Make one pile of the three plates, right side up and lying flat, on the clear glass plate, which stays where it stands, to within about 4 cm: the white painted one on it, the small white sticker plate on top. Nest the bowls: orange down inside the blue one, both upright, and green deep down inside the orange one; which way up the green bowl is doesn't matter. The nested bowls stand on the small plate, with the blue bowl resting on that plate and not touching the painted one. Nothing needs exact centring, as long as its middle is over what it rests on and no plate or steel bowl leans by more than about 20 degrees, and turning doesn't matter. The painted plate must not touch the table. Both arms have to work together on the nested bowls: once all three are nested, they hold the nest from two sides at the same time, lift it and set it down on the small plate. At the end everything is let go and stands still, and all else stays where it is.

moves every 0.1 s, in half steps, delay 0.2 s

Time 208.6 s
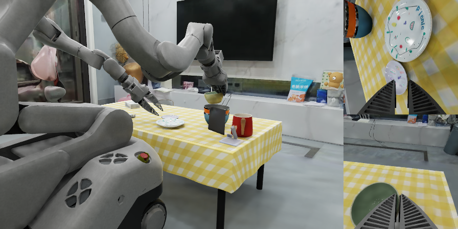C512 R565545568539565566586500449006e489508449 L489571597569570519432571482025e360463587

L498502502
L501496504
L502498502
hold
hold
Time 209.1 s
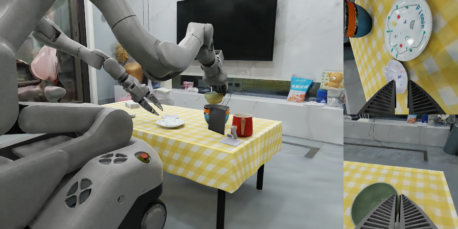C512 R565545568539565566586500449006e489508449 L488572597568571519432571482025e360464587

hold
hold
R503520496 L505514503
R507538493 L511526504
R509552488 L518526504
R508552489 L522522502
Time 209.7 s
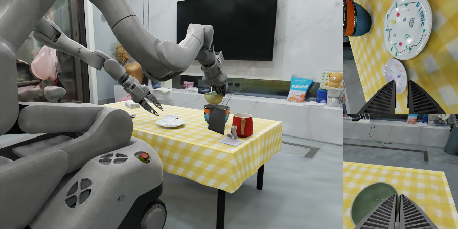C512 R565547569538564566586501450006e489509448 L489574598568571519432571482025e361465587

R504548493 L522514501
R504546493 L522506501
R502542492 L522502501
R502538492 L522500502
R501524494 L516498503
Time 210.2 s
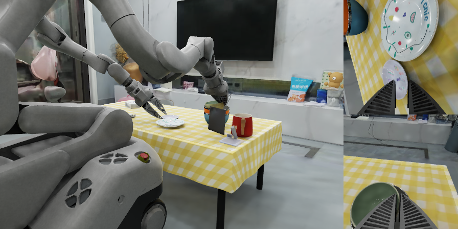C512 R566558568538564566586501449006e488510445 L494578599568571519431571482025e366468586

R501512496 L508498502
R496506499500500500514 L496496497498500498475
R491504502500500500513 L487496495498500498475
R492504500498500500511 L489498496498500500492
R494504499 L496500497
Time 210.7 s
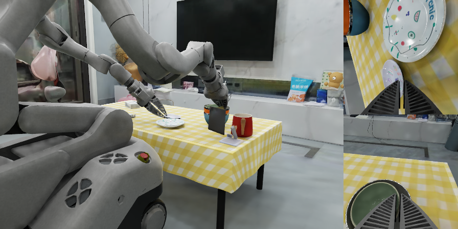C512 R566560568539564566586501449015e487510445 L494578599569570519432571483003e367468586

R493480493 L501476496
R494452491 L501452496
R499436475494486491510 L500440480502510490497
R504436460490470481510 L496442458503520484497
R516452444481458474516 L491466425503522486497
